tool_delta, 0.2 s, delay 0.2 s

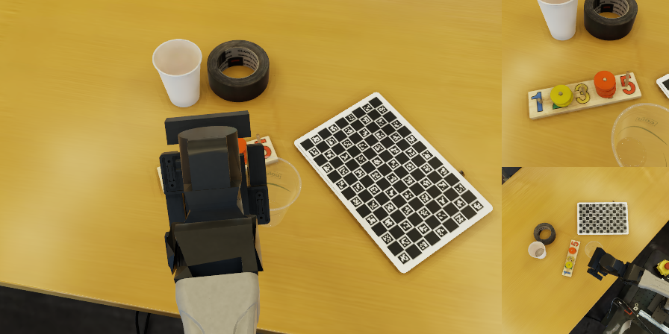R -47 602 294, -8 69 72, 99 0 11, 74. Camera 755, -1 86 51, 100 1 0

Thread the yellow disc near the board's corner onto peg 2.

R506501493501503501499
